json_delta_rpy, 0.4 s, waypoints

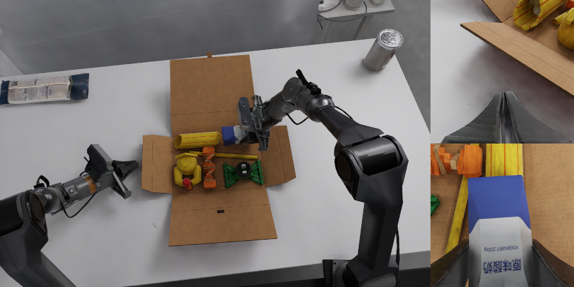R 411 -104 54, 5 54 -84, 100 -6 2, 47. L 367 220 24, 50 -71 -50, -81 -59 2, 0. Camera -2 3 875, 43 -3 -90, -12 -99 -3

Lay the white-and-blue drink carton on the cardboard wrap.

{"right": {"position": {"x": -1.7, "y": -1.1, "z": -23.5}, "rotation": {"roll": -0.3, "pitch": 0.7, "yaw": -0.4}, "grip": 0.03}, "left": {"position": {"x": -0.2, "y": 0.2, "z": 0.3}, "rotation": {"roll": 0.0, "pitch": 0.1, "yaw": 0.0}}}
